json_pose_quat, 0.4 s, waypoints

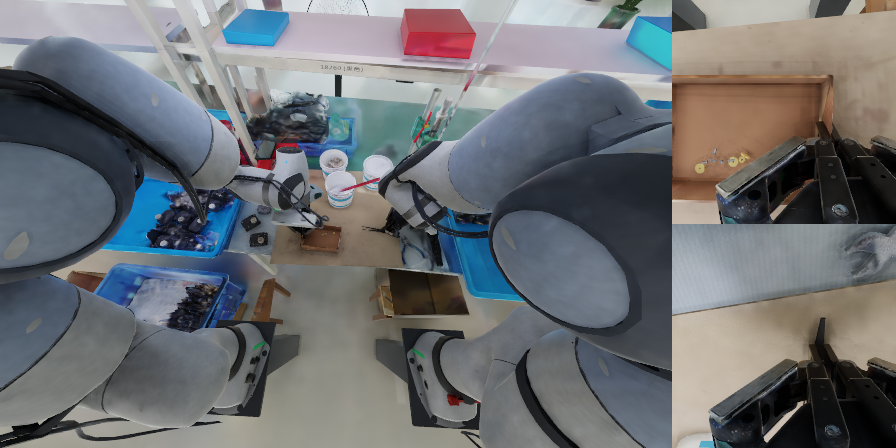R 426 -179 22, 3 30 -95, -99 11 1, 8. L 382 149 36, -29 1 -96, 6 100 -1, 4. Camera 66 4 710, 48 2 -87, 4 -100 -1
{"right": {"position": [0.426, -0.179, 0.022], "rotation": [0.113, -0.657, 0.738, 0.105], "gripper": 0.008}, "left": {"position": [0.382, 0.149, 0.036], "rotation": [0.145, -0.030, -0.989, -0.001], "gripper": 0.004}}

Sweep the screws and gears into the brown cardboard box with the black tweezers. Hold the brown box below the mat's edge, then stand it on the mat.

{"right": {"position": [0.425, -0.180, 0.024], "rotation": [0.115, -0.657, 0.738, 0.106], "gripper": 0.000}, "left": {"position": [0.384, 0.150, 0.036], "rotation": [0.149, -0.034, -0.988, -0.002], "gripper": 0.000}}
